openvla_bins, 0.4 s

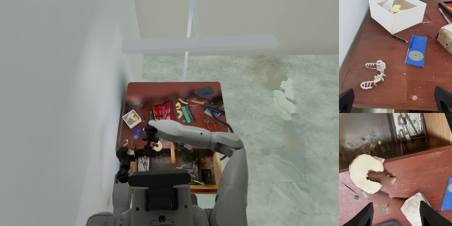R -118 175 1173, -8 49 87, -98 -21 2, 51. L -273 233 1218, -2 -64 77, 100 -4 -1, 89. Camera 1210, -1 -47 -88

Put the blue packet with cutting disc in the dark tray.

73 107 166 122 141 131 147 128 128 128 128 128 128 253
